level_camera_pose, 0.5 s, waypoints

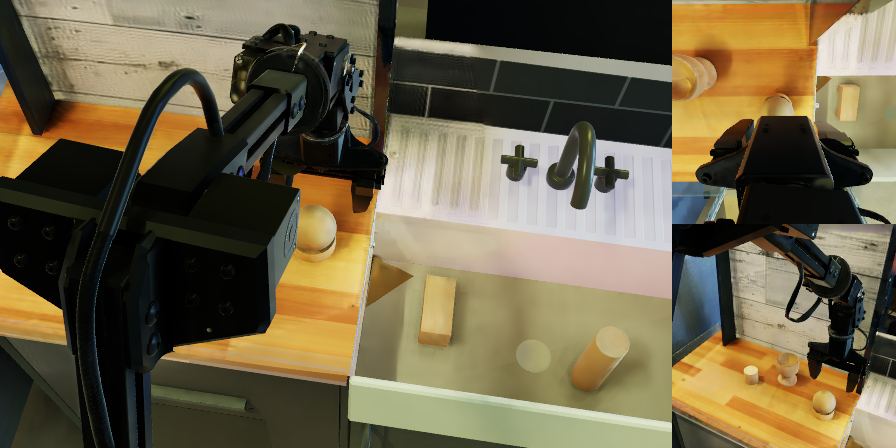R -11 580 369, 0 100 4, 99 0 -16, 55. Camera 764, 0 87 50, 100 0 0
R497645342500600504599500484055

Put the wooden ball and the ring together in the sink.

R495661343501600503599500483056
